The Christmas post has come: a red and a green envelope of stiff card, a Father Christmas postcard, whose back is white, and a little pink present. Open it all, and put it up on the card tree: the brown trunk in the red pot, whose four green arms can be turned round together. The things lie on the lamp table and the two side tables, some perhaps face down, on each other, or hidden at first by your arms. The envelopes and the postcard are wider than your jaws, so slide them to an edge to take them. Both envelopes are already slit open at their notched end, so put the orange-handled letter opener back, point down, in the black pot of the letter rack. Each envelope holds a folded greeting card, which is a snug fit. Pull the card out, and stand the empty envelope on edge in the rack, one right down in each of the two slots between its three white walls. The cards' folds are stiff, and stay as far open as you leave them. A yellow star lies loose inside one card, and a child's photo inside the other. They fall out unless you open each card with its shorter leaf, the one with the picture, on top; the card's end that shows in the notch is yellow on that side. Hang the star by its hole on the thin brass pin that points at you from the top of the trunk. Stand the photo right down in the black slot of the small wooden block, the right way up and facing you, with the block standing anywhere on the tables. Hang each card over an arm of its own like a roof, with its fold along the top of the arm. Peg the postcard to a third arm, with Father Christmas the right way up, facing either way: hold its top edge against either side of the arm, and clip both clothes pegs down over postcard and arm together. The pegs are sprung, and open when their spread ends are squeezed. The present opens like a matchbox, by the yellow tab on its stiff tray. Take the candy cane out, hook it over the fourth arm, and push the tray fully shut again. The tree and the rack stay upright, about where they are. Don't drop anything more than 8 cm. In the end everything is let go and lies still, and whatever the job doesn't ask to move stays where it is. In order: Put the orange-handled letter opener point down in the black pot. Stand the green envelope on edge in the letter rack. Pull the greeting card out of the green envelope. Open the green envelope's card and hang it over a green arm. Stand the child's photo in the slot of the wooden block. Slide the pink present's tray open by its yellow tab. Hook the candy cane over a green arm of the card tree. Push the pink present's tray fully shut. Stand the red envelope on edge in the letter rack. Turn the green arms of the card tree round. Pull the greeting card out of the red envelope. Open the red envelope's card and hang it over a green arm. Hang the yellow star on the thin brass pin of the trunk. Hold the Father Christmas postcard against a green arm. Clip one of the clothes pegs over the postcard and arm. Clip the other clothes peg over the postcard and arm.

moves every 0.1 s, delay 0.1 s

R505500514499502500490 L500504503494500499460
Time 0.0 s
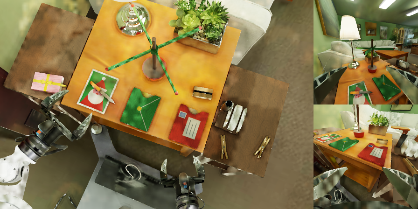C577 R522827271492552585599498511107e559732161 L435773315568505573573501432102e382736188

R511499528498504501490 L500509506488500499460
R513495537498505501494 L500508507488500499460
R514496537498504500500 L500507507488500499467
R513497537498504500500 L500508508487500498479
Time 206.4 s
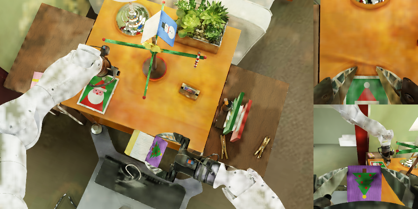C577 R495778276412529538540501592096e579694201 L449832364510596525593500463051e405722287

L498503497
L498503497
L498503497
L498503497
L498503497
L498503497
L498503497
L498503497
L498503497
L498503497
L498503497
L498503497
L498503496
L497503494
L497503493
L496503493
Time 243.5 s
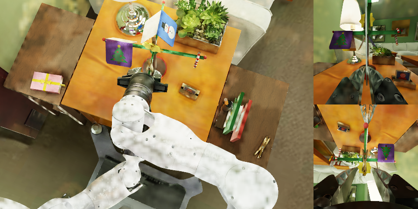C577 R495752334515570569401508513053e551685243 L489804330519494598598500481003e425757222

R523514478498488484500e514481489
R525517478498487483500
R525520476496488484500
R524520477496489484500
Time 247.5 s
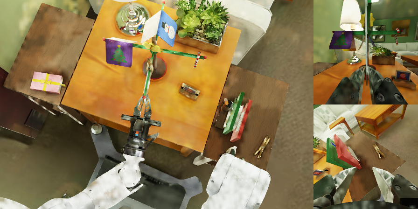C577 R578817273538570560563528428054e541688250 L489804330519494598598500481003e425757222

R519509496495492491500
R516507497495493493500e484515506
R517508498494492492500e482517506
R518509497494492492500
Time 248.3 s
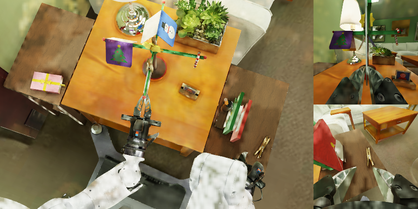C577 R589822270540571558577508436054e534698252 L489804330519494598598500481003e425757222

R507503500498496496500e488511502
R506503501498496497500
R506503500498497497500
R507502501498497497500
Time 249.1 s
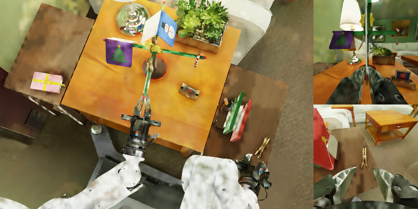C577 R594825269541571557581500441054e531703252 L489804330519494598598500481003e425757222

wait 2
R503506506
R507510509
R507511509
R507509507
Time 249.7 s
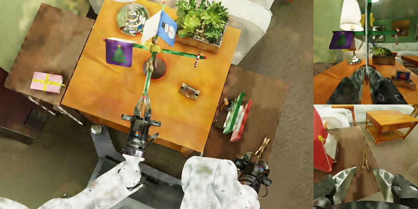C577 R595828272541571557581500442054e531705251 L489804330519494598598500481003e425757222

R505508506
R504506505
R503505504
R503504503
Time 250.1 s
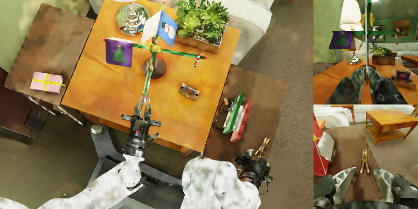C577 R597830274541571558581500442054e531708250 L489804330519494598598500481003e425757222

R504504503
R504505503
R503504503
R501502501500500500460
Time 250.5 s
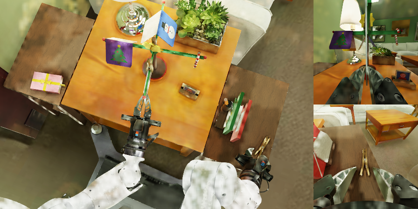C577 R598832276541571558581500442054e531709250 L489804330519494598598500481003e425757222

R501500500500500500460
R501500499500500500460
R501500499500500500479
R501500499500500500493
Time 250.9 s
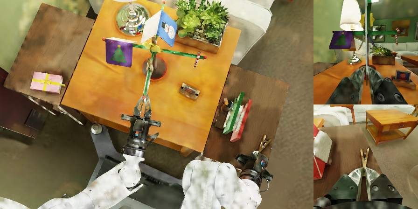C577 R598832276541571558581500442009e531709250 L489804330519494598598500481003e425757222

R501500500500500500493
R501500500500500500492
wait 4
R500488500501501501492
R500476501502502502492
R501474506506506504492
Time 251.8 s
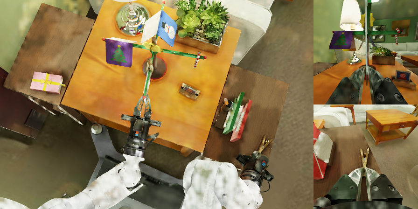C577 R598828276541570558581501441009e533707250 L489804330519494598598500481003e425757222

R500479509510510507492
R499483510512512509492
R500482511513512509492
R498481512513512509492
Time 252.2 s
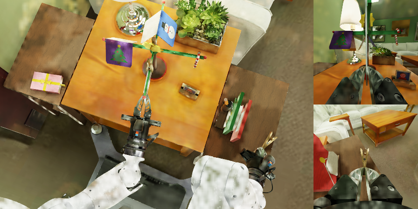C577 R598819281543564563569522431009e538698250 L489804330519494598598500481003e425757222

R497481512513512510492
R494479514513511511492
R493477514513511511492
R491475515513511511492
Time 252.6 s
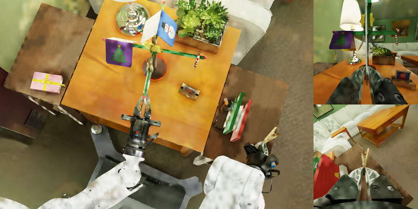C577 R597810286544559568553544427009e544690248 L489804330519494598598500481003e425757222

R489474515513511512492
R487473516513510513492
R487472517512510513492
R486471517512510513492
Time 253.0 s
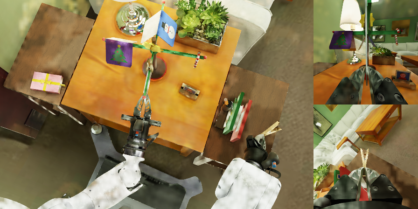C577 R593801291544555571535562430009e548682245 L489804330519494598598500481003e425757222

R483469519512510513492
R481470518511509513492
R480470518511508513492
R487480511507505509492
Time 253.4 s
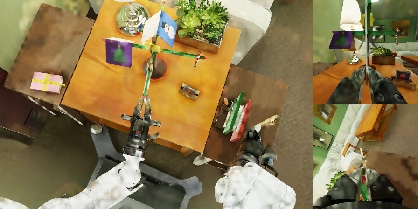C577 R586789299544551574512578439009e551672242 L489804330519494598598500481003e425757222

R486481511507505509492
R482477513508507511492
R483479513507505509492
R483479513507504509492
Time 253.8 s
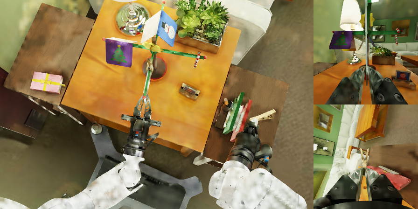C577 R581782303544549575500584445009e552666239 L489804330519494598598500481003e425757222

R481476513507506512492
R482478513506505510492
R481478513507505510492
R478478513507506512492
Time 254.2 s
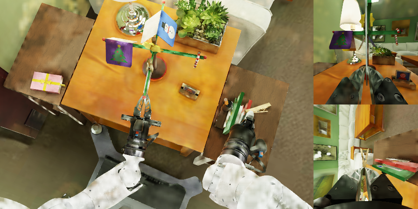C577 R574773308543549576481587455009e554660235 L489804330519494598598500481003e425757222

R479479513506504510492
R478479513506504510492
R476478512506506512492
R476479512506504511492
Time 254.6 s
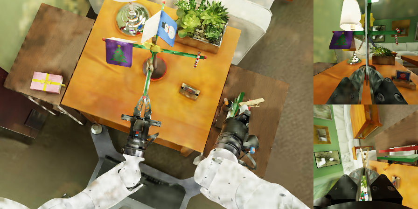C577 R567766313542549577466587463009e555656232 L489804330519494598598500481003e425757222

R475479512505504511492
R474479511505505513492
R475479513505503511492
R475481511505504511492
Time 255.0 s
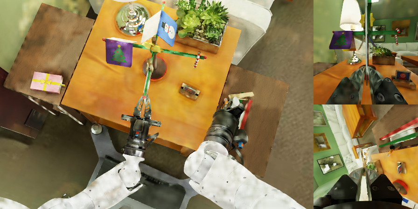C577 R558758317539549578451583472009e556653228 L489804330519494598598500481003e425757222

R471480511505505513492
R473482511504504511492
R473482511504504512492
R470482511504505514492
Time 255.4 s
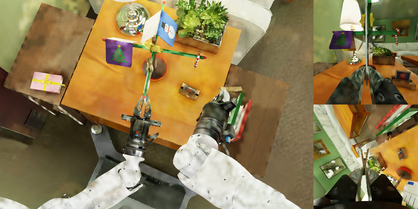C577 R549752321537552577436574480009e556652227 L489804330519494598598500481003e425757222

R472483510504504511492
R471484510504504511492
R468485509503505513492
R472486509503503511492
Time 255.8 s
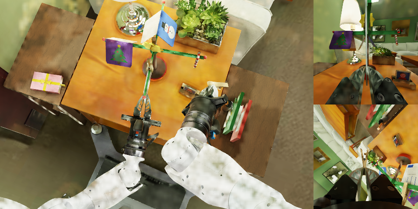C577 R536745325532554577422561490009e556652228 L489804330519494598598500481003e425757222

R470487509503503512492
R467490508502506514492
R471490508502504511492
R470492507501504511492
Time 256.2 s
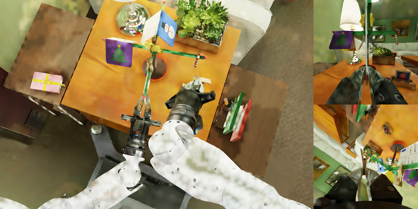C577 R526742327529557577413549496009e555653229 L489804330519494598598500481003e425757222

R467494505500506514492
R469493505501504511492
R470495504501504511493
R466498503500506514493e495512512
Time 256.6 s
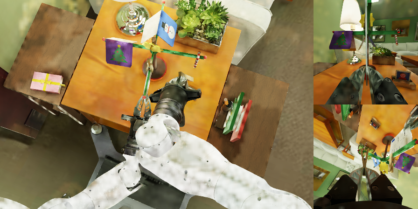C577 R514741329524562575405531505009e552656234 L489804330519494598598500481003e425757222

R470497504500504511493e496511510
R470499503499504511493
R471502501499505512493
R470501501499504511493
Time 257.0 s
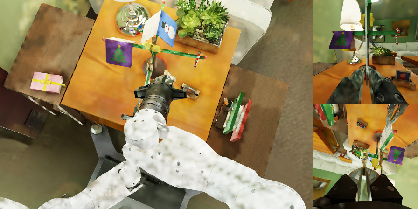C577 R504741330519566573402517511009e551659237 L489804330519494598598500481003e425757222

R483501500499503506493
R486500500500502504493
R486503499499502505493
R484503499499502505493
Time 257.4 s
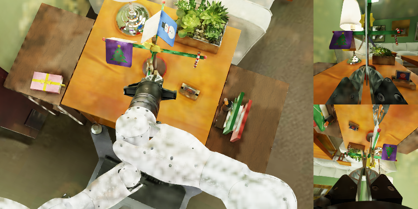C577 R497742329517568571401509515009e548661240 L489804330519494598598500481003e425757222

R487502500499502505493
R489502500499502504493
R491501500499501503493
R491501499500501503492
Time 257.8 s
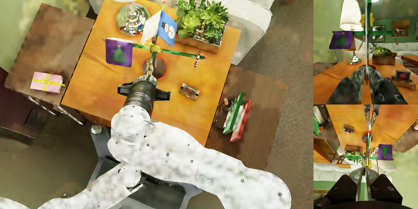C577 R494742330515570570402504517009e547662241 L489804330519494598598500481003e425757222

R492501499500501503492
R492502499499501502492
R494500500
R496500500
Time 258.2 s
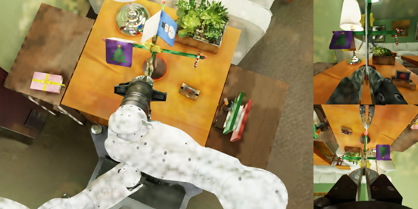C577 R491743330514571569402501519009e546663242 L489804330519494598598500481003e425757222

R498500499
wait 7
R500508500500500501492
R500516501
R501520500
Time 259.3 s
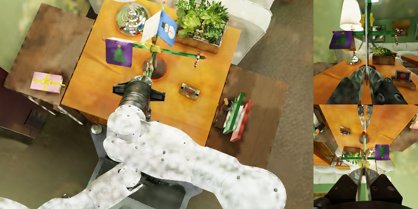C577 R491745329513571570402500519009e545664243 L489804330519494598598500481003e425757222

R501518501
R502514501
R502512501
R501509501
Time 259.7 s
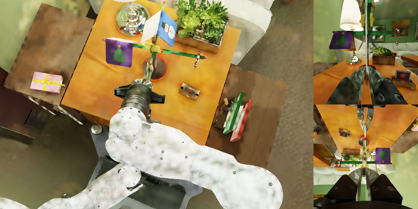C577 R491751329513571569402500519009e545667244 L489804330519494598598500481003e425757222

R501508501
R501507501
R501507501
R501507501
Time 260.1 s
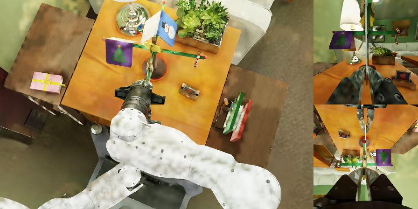C577 R491754329513571569402500519009e545669245 L489804330519494598598500481003e425757222

R501507501
R501505501
R501504500
R501503500
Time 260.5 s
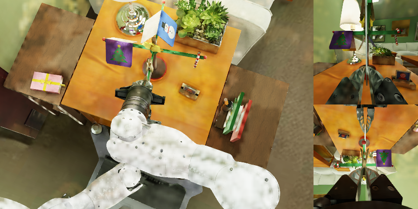C577 R491755330513570570402500519009e544669245 L489804330519494598598500481003e425757222

R501503500
R501503500
R501503499
R501503499
R500503499
R500503499
R501503499
R501503499
R501503499
R501503499
R501503499
R500503499
R500503499
R501502499
R501501499
R501501499499501500532
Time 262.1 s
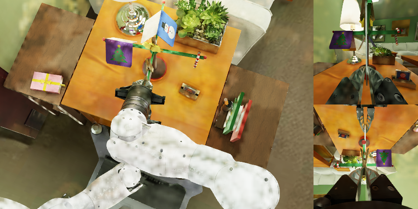C577 R491755330513571569402500519013e544670245 L489804330519494598598500481003e425757222

R501501499499501500533
R500500500500500500523
R500498501501500500505
R500498501
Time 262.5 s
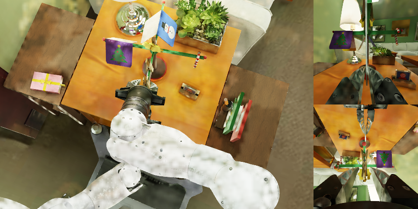C577 R491756329514571569402500520040e544669245 L489804330519494598598500481003e425757222

hold
hold
R499488494
R498478487
R503472484501499503500 L500500500500499500538
